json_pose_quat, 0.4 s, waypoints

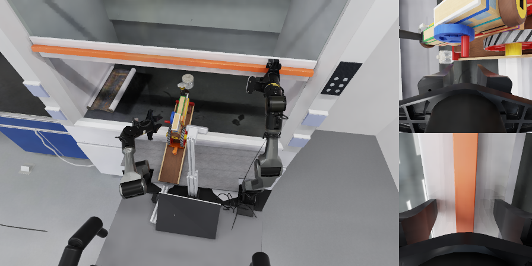R 313 -258 524, 99 6 -13, -13 -1 -99, 71. L 224 233 181, 80 -39 -46, -49 1 -87, 37. Camera -461 -101 1108, 57 10 -82, 17 -98 1
{"right": {"position": [0.313, -0.258, 0.524], "rotation": [0.479, -0.548, 0.514, -0.453], "gripper": 0.071}, "left": {"position": [0.224, 0.233, 0.181], "rotation": [0.229, -0.525, 0.674, -0.466], "gripper": 0.037}}

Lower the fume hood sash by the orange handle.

{"right": {"position": [0.315, -0.257, 0.522], "rotation": [0.476, -0.547, 0.516, -0.456], "gripper": 0.013}, "left": {"gripper": 0.038}}
